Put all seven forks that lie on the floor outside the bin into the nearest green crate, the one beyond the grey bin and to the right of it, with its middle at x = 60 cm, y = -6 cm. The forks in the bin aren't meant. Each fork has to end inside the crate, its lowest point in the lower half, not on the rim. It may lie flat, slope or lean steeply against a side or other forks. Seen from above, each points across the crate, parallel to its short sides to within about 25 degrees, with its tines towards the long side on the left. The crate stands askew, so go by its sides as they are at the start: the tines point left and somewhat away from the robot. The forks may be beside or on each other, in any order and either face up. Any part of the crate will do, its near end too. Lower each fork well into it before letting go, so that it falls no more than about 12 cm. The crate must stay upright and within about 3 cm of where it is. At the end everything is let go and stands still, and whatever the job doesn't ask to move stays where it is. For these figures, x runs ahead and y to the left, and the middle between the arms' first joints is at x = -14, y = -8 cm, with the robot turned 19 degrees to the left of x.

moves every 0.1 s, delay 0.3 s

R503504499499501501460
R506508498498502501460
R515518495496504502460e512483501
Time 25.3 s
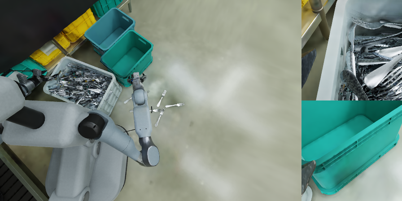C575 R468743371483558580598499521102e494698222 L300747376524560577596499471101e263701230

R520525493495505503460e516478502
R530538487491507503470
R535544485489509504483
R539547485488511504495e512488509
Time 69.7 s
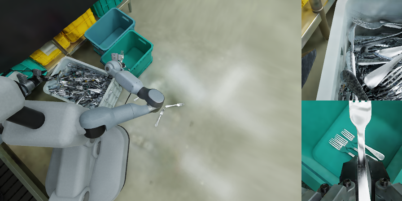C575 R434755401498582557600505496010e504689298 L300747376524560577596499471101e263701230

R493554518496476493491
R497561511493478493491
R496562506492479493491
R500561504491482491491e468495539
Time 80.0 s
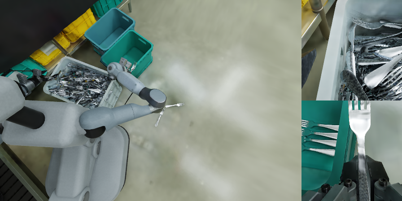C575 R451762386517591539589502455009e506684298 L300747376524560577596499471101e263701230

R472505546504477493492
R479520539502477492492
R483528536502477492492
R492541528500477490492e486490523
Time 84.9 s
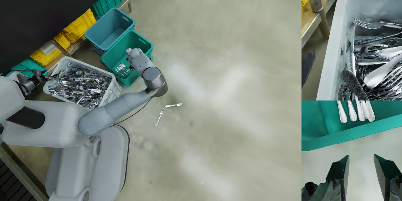C575 R461767390481597516580505559030e506644309 L300747376524560577596499471101e263701230

R531531454492516499500
R529533454492517498500e507507488
R526535453493516498500e505505491
R527535454495515497500
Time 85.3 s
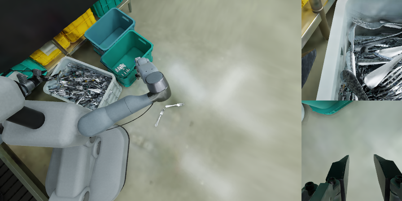C575 R474777372485599508592511537030e509643303 L300747376524560577596499471101e263701230

R527537453496515497500
R525537452496515498500
R525536453498515498500e505511488
R526536454500515497500e505511488
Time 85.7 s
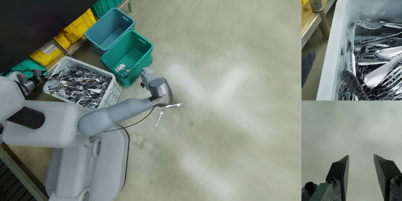C575 R485789358490599504598509516030e511646298 L300747376524560577596499471101e263701230

R527536451500514496500
R526536449500513496500
R526535449502513496500
R527533449503513496500e505518479
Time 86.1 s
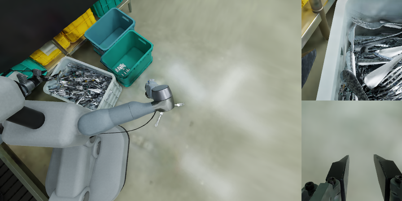C575 R497805338495600505600505492030e514652292 L300747376524560577596499471101e263701230

R526530447504512496500e505517479
R525527450505511496500
R521522454505509497500
R521517458505507497500
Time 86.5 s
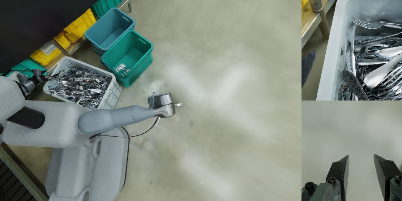C575 R506817322501600509597501477030e516657286 L300747376524560577596499471101e263701230

R518512463504506497500
R515508468503505498500
R510505476503504499500e501506490
R510504481503503499500e501505490
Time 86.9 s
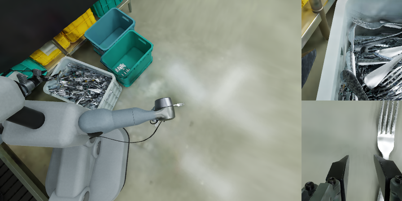C575 R516827304509598519593499463030e516663282 L300747376524560577596499471101e263701230

R507503488503502500500
R505503491502502500500
R504502496
R501501498
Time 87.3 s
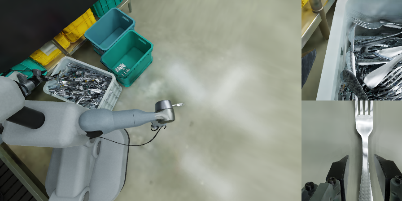C575 R519829296511597524591500459030e517666279 L300747376524560577596499471101e263701230

hold
hold
hold
R500505502
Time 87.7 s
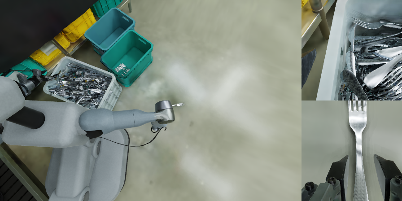C575 R520830294511596525591500458030e517667279 L300747376524560577596499471101e263701230

R500510504
R500507503
R502506501
R502507500
R500508501
R501507500
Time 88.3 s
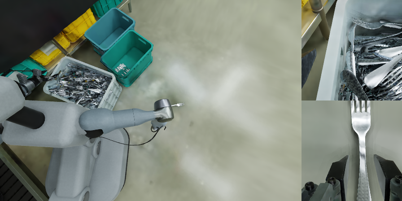C575 R520832295511596525591501457030e516670281 L300747376524560577596499471101e263701230

R501507500
R501508500
R500505500
R501502499500499499470
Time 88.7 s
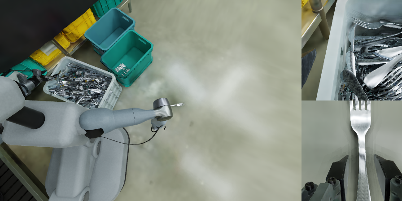C575 R520835295511596525590500457030e515673283 L300747376524560577596499471101e263701230

R502501500500500499470
R501501500500500500482
R501500499500500500492
R501500499500500500492
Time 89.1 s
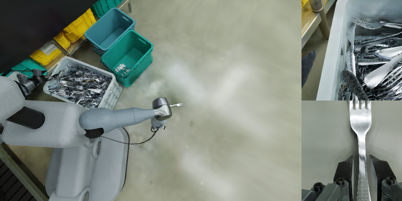C575 R520837295512596525591500458014e514674285 L300747376524560577596499471101e263701230

R501500499500500500492
R501495499
R502490499
R496481505500500496492
R490475511499500493492
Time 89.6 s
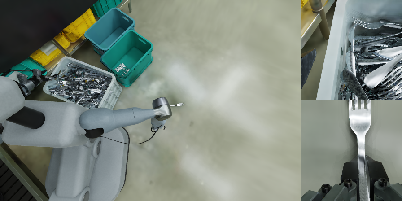C575 R520837295511596525591500458009e514675285 L300747376524560577596499471101e263701230

R474472525500499492492
R468471535500497490492
R460471542500496490492e500494505
R458470545500495491492e498499509
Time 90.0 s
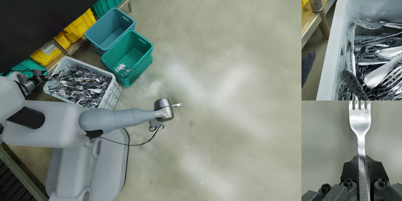C575 R520830296518595524591493458009e516669282 L300747376524560577596499471101e263701230

R458468547501495494492
R461466546501494495492
R463464546502494495492
R463463545502493497492
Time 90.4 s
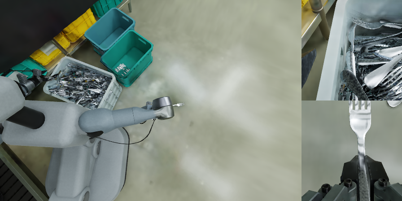C575 R507817312534591524590476464009e516665285 L300747376524560577596499471101e263701230

R464462544502492498492e500495502
R467461544502493498492e500496501
R467461543502493500492
R467461543502492500492
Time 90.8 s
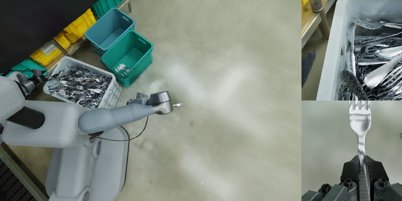C575 R495805327538588527591470471009e514663290 L300747376524560577596499471101e263701230

R467460545503492500492
R466461545503491500492
R467462544503491500492e496496511
R467462544502490501492e496497510
